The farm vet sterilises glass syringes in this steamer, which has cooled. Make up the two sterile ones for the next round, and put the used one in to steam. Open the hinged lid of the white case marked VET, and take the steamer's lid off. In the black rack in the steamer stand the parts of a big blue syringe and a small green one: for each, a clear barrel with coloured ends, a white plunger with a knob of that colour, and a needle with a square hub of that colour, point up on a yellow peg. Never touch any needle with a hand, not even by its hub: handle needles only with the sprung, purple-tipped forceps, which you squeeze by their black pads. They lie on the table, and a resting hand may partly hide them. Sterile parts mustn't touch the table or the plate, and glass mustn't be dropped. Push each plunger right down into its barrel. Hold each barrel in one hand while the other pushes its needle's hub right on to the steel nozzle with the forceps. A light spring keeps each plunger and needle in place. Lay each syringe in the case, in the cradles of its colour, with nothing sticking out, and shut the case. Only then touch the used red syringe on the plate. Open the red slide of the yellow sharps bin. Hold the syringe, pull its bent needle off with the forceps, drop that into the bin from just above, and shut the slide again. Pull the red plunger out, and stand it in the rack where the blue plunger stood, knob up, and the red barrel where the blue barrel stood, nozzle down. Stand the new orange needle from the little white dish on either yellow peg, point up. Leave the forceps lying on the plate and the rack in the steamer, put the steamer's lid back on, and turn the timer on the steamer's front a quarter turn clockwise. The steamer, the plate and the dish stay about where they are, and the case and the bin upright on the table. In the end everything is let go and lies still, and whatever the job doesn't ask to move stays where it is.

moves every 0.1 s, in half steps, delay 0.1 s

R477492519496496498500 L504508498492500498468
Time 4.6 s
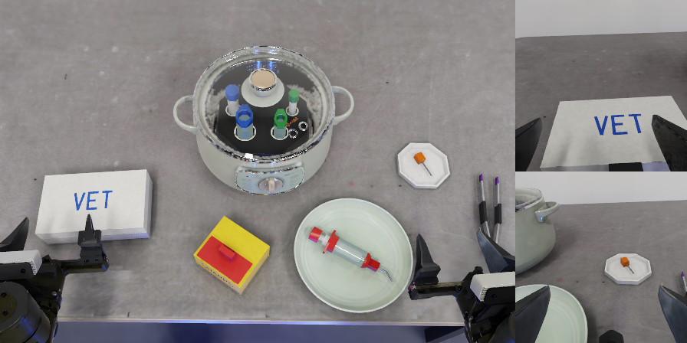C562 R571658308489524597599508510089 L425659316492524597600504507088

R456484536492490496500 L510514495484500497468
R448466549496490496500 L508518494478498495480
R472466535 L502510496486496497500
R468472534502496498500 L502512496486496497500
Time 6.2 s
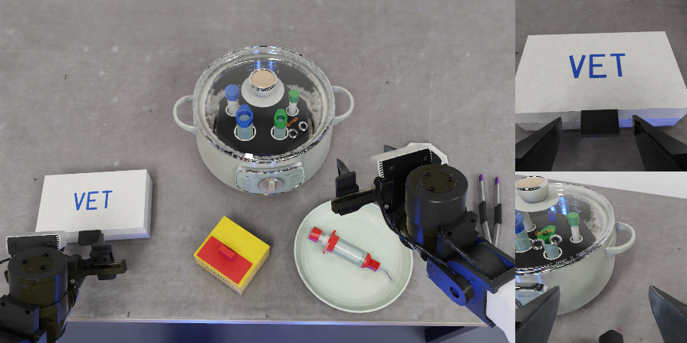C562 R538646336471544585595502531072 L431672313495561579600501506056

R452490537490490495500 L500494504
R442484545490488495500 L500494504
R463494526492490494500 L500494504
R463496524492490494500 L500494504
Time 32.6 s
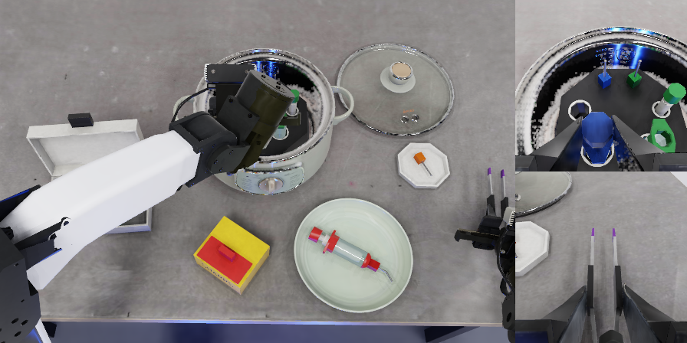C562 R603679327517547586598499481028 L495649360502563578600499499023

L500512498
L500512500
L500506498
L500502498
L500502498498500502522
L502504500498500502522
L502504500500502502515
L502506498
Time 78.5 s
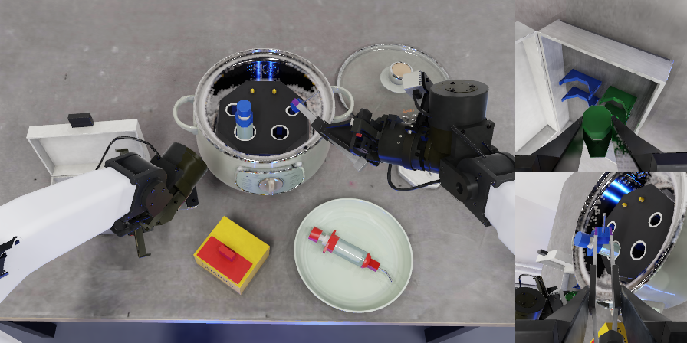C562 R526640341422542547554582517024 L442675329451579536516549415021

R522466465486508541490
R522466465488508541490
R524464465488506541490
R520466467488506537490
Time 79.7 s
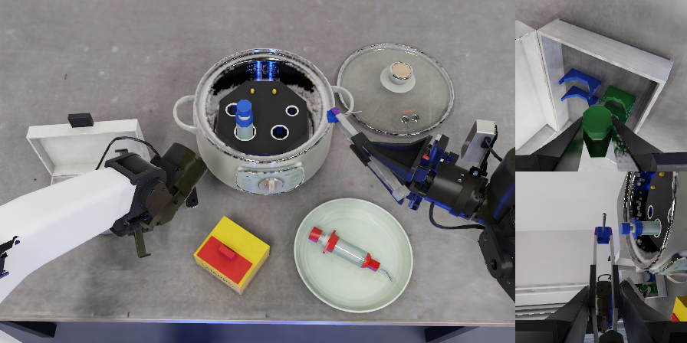C562 R536631328416510554507600494024 L442675329450579536516549415021

R507486486497502512490
R505490490498500508490
R502492494
R500494496
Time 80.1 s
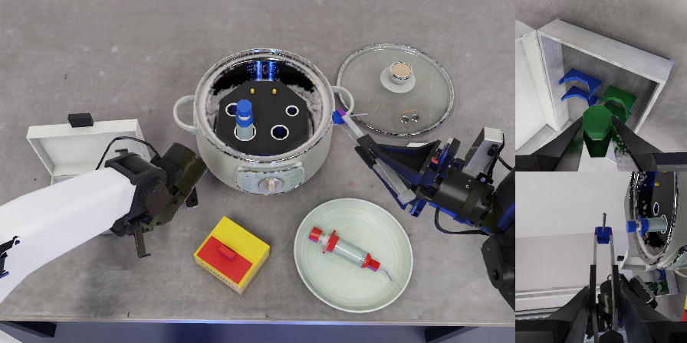C562 R537629326417506555501600491024 L442675329450579536516549415021

R500494496
R500494496
R500496496
R500496496
R500494496
R500494496
R500496496 L500508500
R500496496 L500516502
R500496496 L500522502
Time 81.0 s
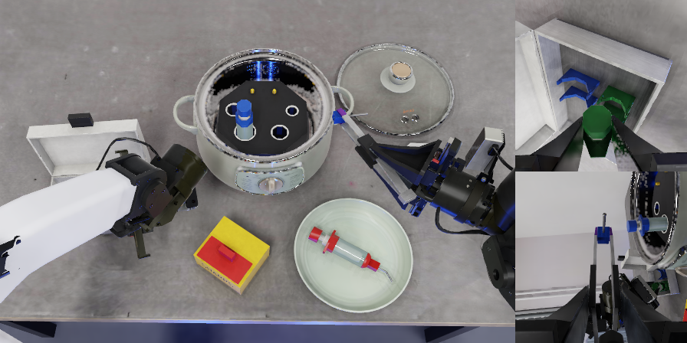C562 R537629326417506555501600491024 L441676328450579536516549414021

R498496496 L502522504
R498496496 L502522504
R500496496 L502522504
R500494496 L502512504
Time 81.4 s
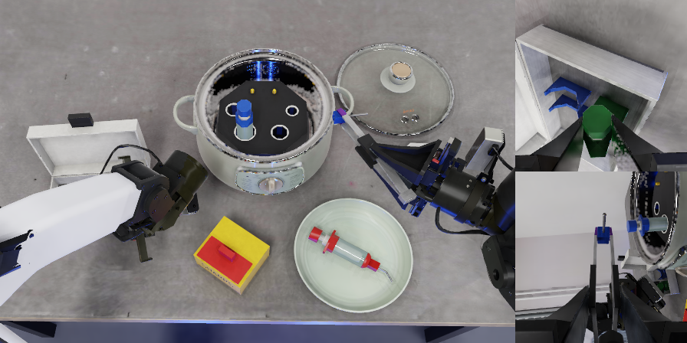C562 R537629326417506555501600491024 L441681328450579536516549414021

R500494496 L502504504
R498496496
R498496496
R500496496 L502500502500502498514
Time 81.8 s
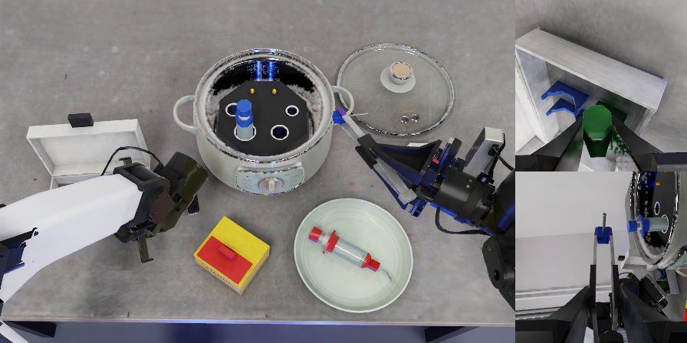C562 R537629326417505555501600491024 L441681329450579536516550415021

R500496496 L502500502500502498510
R498496496 L502500500500502498506
R498496496
R500496496
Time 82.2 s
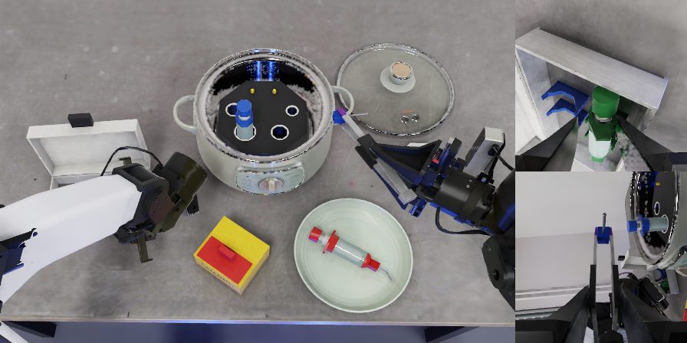C562 R537629326417505555501600491024 L441681329450579536516550415030

R500496496 L504500502
R500496496 L510492497
R500496496 L514484493
R498496496 L517476489
R498496496 L517474489
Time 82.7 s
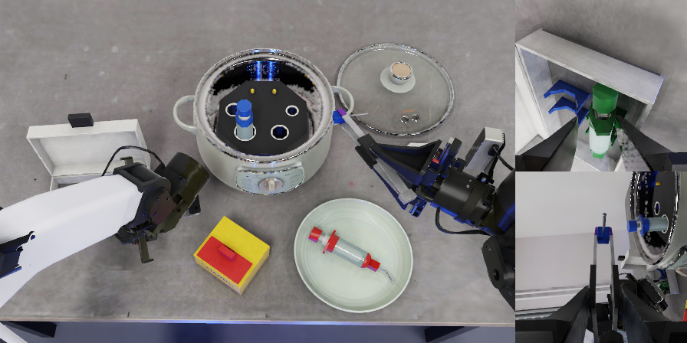C562 R537629326417505555501600491024 L442679328450579537515550414030

R500496496 L515458487
R500496498 L515440487
R498496496 L526444499507490488500
R500496496 L535458510515484477500
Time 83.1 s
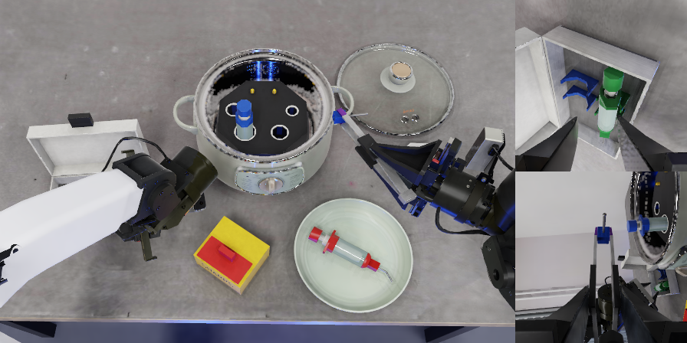C562 R537629326417506555501600491024 L446671327451579538517551415030

R500496496 L541466518518480467500
R500496496 L545466520520478465500
R498496496 L547466522520478465500
R498494496 L547468520520480465500
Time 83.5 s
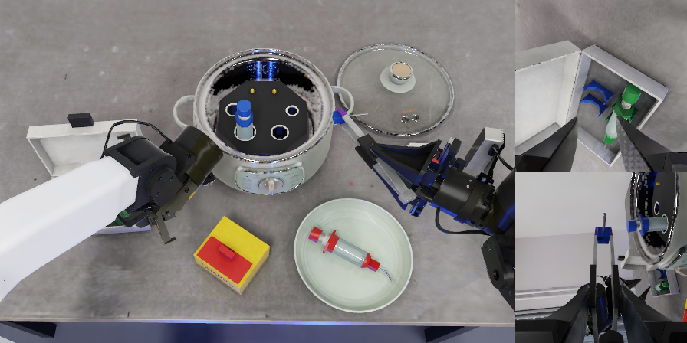C562 R537629326417506555501600491024 L454663331462582543538556427030

R500496496 L547466522520480463517
R500496496 L549464524522478463517
R500496496 L551464525522478463510
R500496496 L551466525522478463500
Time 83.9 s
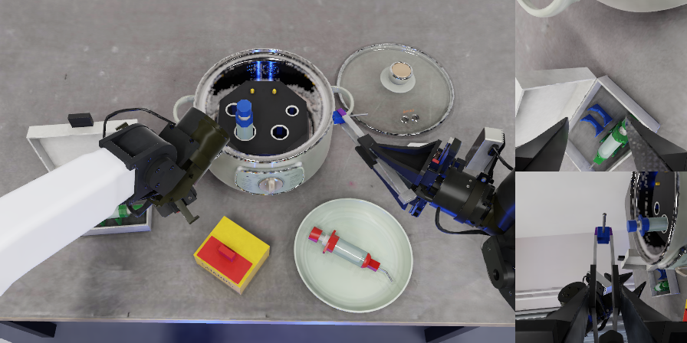C562 R537629326417506555501600491024 L461656335473582550559555441046

R498494496 L551466527522480463500
R500494496 L551466527522480463500
R500496496 L553468527522478463500
R498496496 L554468529522478463500
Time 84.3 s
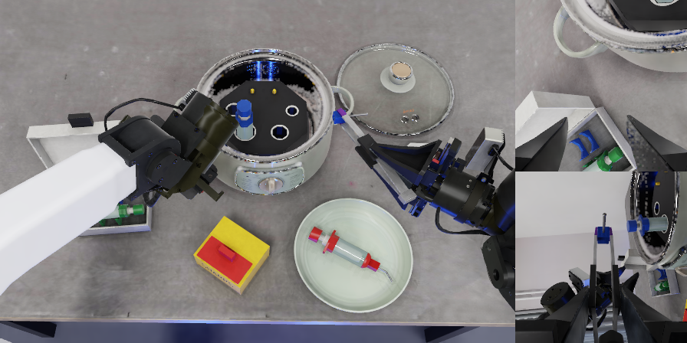C562 R537629326417506555501600491024 L470650340483580558576548457046

R500496496 L554470529524478463500
R500496496 L554468531524478463500
R498496496 L554470533524478463500
R498496496 L552472533524478465500
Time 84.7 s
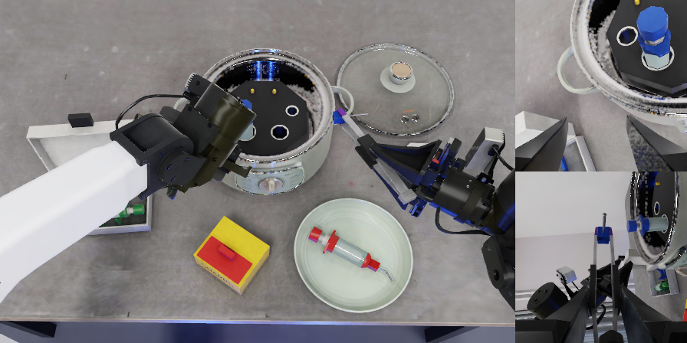C562 R537629326417506555501600491024 L479646345491574567590535474046

R500496496 L554476533524478465500
R500496498 L556480535526478465500
R498496496 L552490533524478465500
R500494496 L546498530522480467500
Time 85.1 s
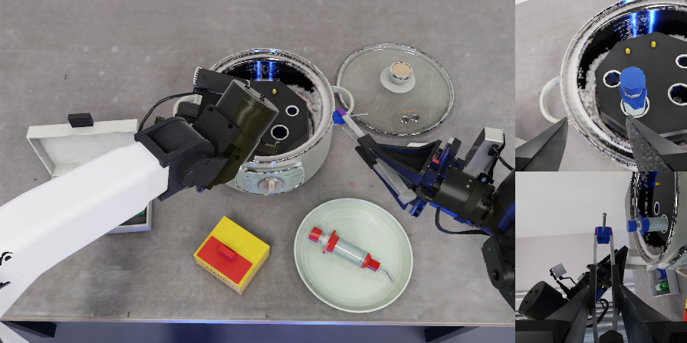C562 R537629326417506555501600491024 L487644350495567574597521488046

R500494496 L535500524517484475500
R498496496 L525506519513490481500
R498496496 L517510515509492488500
R500496496 L513510513509494490500
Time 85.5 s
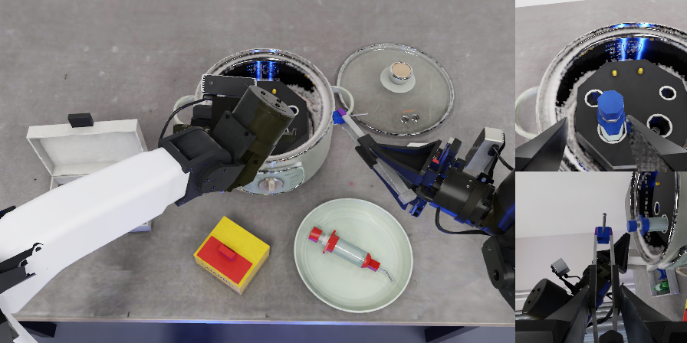C562 R537629326417505555501600491024 L493645354497560580600507498046

R500496498 L513510511508496492500
R498496496 L513508511508496492500
R500496496 L511508511506496492500
R500494496 L510508509506496492500
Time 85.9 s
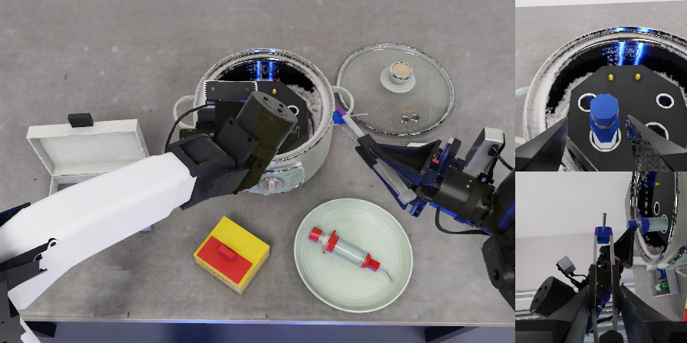C562 R537629326417506555501600491024 L494648356498558582600503501046

R498494496 L509506510506496494500
R498496496 L506504508504496496500
R500496496 L504500504
R500496498 L504498502
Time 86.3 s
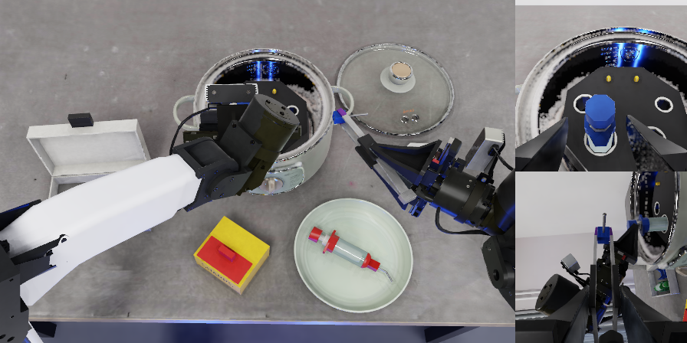C562 R537629326417505555501600491024 L495649356498557582600501502046

R498496496 L504496502
R500496496 L504496502
R500494496 L504498502
R498494496 L504496502
R498496496 L504496502
R500496496 L504498502
R500496498 L504496502
R498496496 L504496502
R498496496 L504498502
R500494496 L504496502
R500494496 L504496502
R500496496 L504498502
R498496496 L504496502
R498496496 L504496502
R500496496 L504496502
R500496498 L504498502
R498496496 L504498502
R498496496 L504496502
R500496496 L504496502
R500496498 L504498502
R498496496 L504498502
R500494496 L504496502
R500496496 L504506508
R498496496 L505514514
R500496496 L503520520
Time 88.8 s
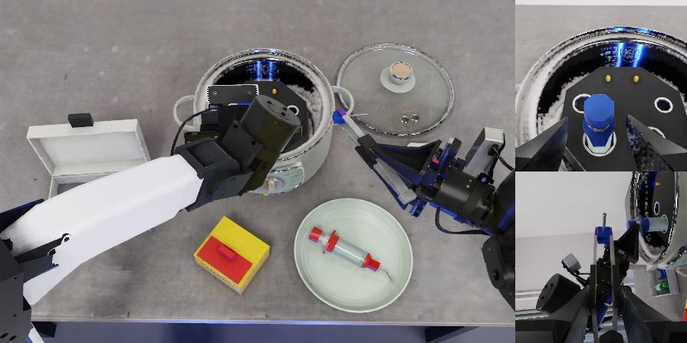C562 R537629326417506555501600491024 L495650357497556583600500503046

R500496496 L503522520
R500496496 L505520514
R498496496 L505518510
R498496496 L504510508
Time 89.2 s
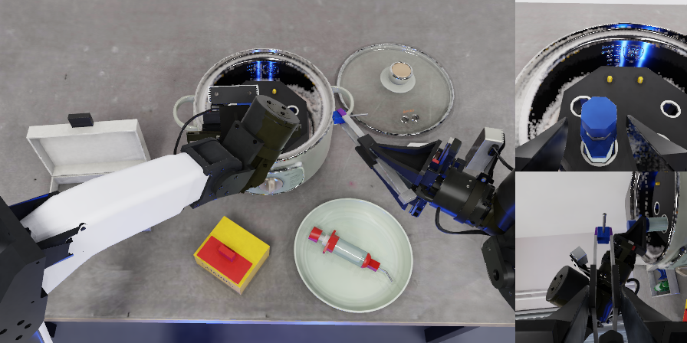C562 R537629326417505555501600491024 L495654360497556583600500504046

R500496498 L504506506
R500496498 L506502502
R500496496 L504502502
R500496498 L504502502500502500469
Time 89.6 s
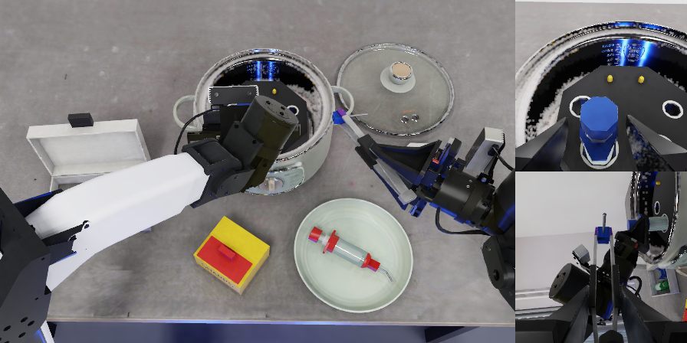C562 R537629326417505555501600491024 L495654360497556583600500504046

R500496498 L504502502500502500469
R500496498 L504502502500502500481
L504502502500502500489
L504502502500502500488
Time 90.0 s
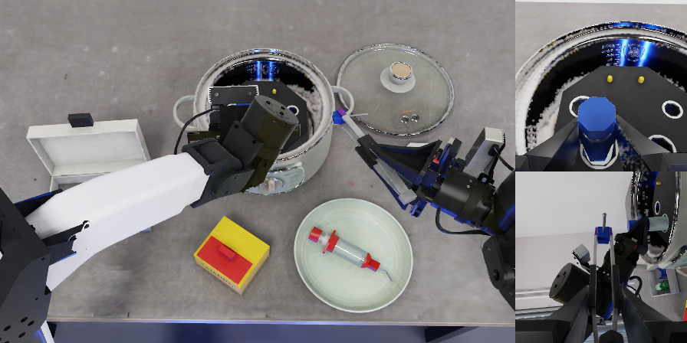C562 R537629326417505555501600491024 L495654360497556583600500504028

L504502500500502498488
L502480500
L502456500
L500438498
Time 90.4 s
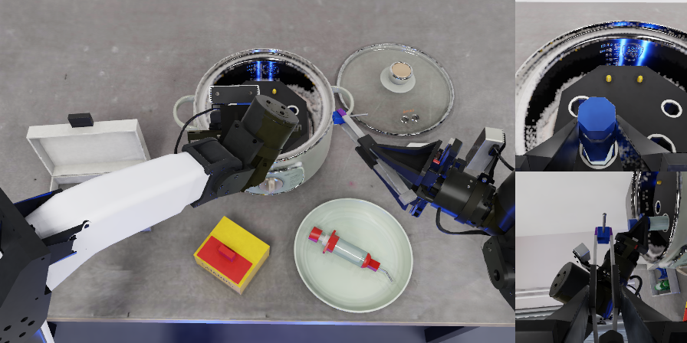C562 R537629326416505555501600492024 L495653360497557582600501503028

L498430498
L495454490499496484490
L491474482498494470490
L489484479498492460490
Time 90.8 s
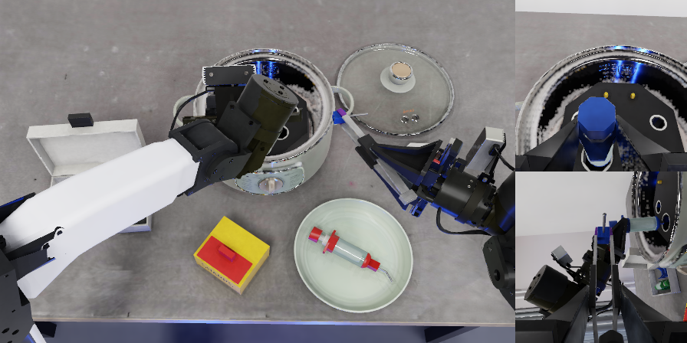C562 R537629326416505555501600492024 L495644359501557582600492504028

L489482483498490456490
L493480482498490456490
L493480482498490456490
L493480482500490456490
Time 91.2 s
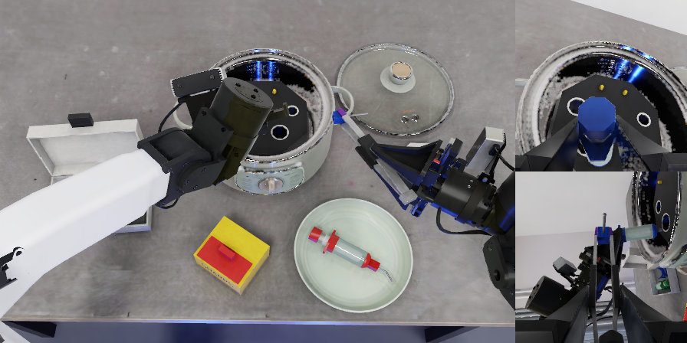C562 R537629326416505555501600492024 L492642355511558581594468510028

L491478482500490454490
L491476482500492454490
L493476482500492454490
L493476482500490454490
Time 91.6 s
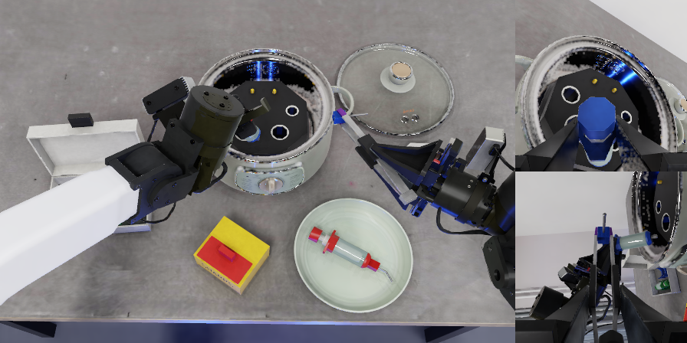C562 R537629326416505555501600492024 L490640351520556580584447516028

L493476482498490454490
L493476482498492456490
L493476482500492456490
L493476482500492456490
